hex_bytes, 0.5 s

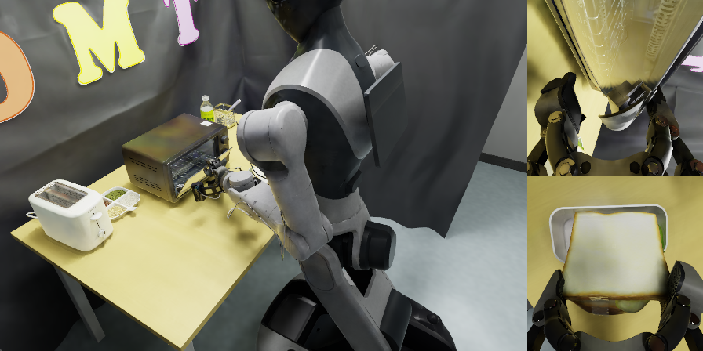R 36 788 1177, -55 80 -22, -53 -13 83, 108. L -205 752 1089, -56 25 79, -21 -96 16, 73. Camera 872, 0 58 81, 100 0 0

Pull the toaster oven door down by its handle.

8008008008008008002977C26C574A9B57FE7E076E
